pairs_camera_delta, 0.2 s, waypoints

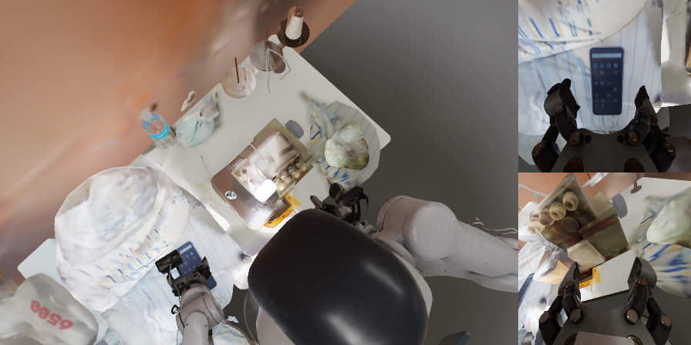R 201 60 1189, -60 -71 36, 76 -36 54, 89. L -212 294 1132, -29 -22 93, 84 -53 13, 102. Camera 1269, 0 -20 -98

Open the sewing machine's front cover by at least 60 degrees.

R: position x=-45 y=+8 z=+2 rotation rx=+6.3 ry=+7.3 rz=-7.0 grip=+3 | L: position x=+0 y=+0 z=+0 rotation rx=+0.0 ry=+0.0 rz=+0.0 grip=+1
